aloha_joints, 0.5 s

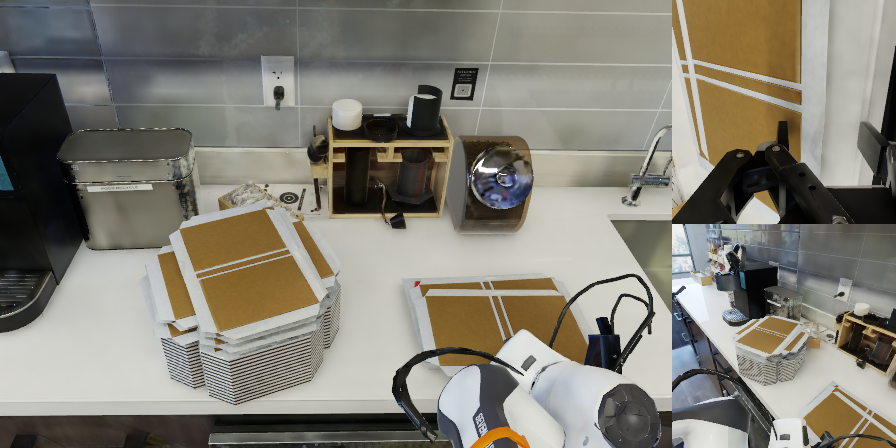R joints -122 65 68 -119 -41 160 -134, 460 -479 39, 69 6 -72, -72 -2 -70, 55. Camera -106 -212 777, 79 1 -62, 3 -100 2
[-2.130, 1.142, 1.189, -2.086, -0.712, 2.794, -2.346, 0.62]

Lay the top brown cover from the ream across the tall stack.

[-2.124, 1.137, 1.190, -2.080, -0.732, 2.822, -2.345, 0.62]
